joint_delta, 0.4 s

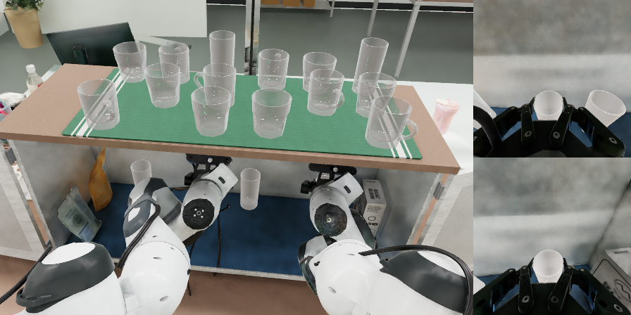R joints -95 -70 121 -113 36 190 40, 700 -233 143, 88 -15 -46, -16 -99 2, 61. L joints 93 -78 -119 -98 -28 185 -49, 716 111 145, 90 0 -44, 0 -100 -1, 61. Camera -177 1 903, 79 3 -61, 6 -100 2

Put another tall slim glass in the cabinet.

R487496507513502512501460 L514506491513503498504460
